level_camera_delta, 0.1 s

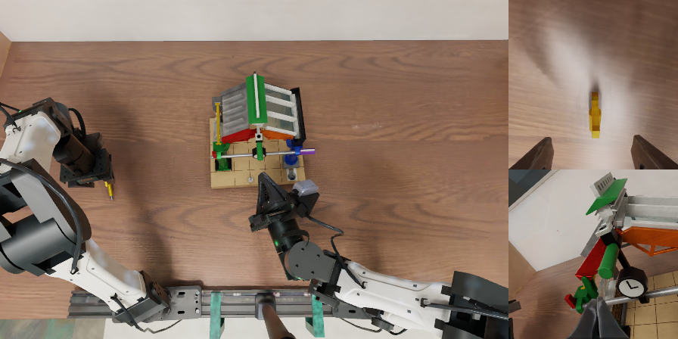R 21 577 181, -36 0 93, 79 52 31, 0. L -382 732 223, 4 99 -16, 97 0 23, 50. Camera 784, 0 94 33, 100 0 0

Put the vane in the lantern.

R500500500500500500500 L502514496498501499499
